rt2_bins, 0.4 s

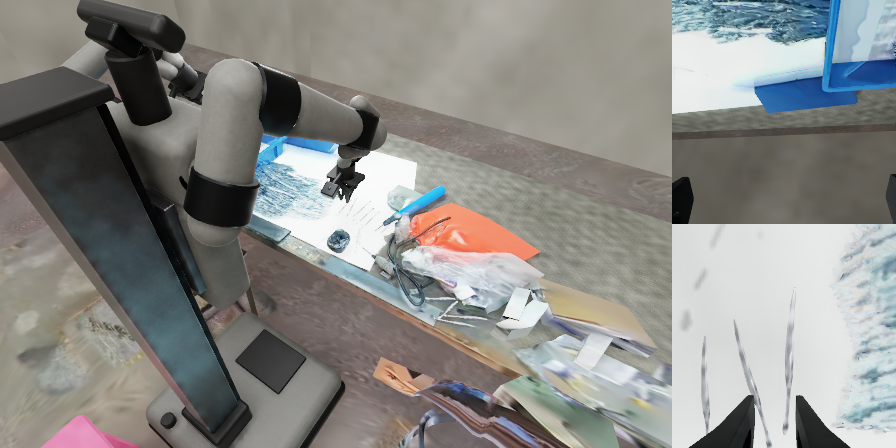R 470 -39 50, 0 0 -100, -6 100 0, 19. L 276 249 362, 57 1 -82, 1 100 2, 89. Camera -274 -513 775, 60 41 -69, 57 -82 0

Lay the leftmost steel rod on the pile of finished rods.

0 132 130 125 127 128 123 196 128 128 128 128 128 128 3
